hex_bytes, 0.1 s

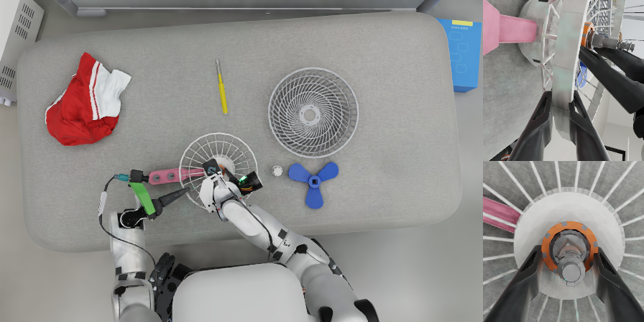R -44 1109 26, -22 82 53, 89 -6 46, 29. L -131 1103 -13, 82 36 44, 36 -93 10, 11. Camera 1167, 1 100 5, 100 -1 0

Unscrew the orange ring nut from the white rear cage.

80B8308089238165F68D4800800800800800800F48
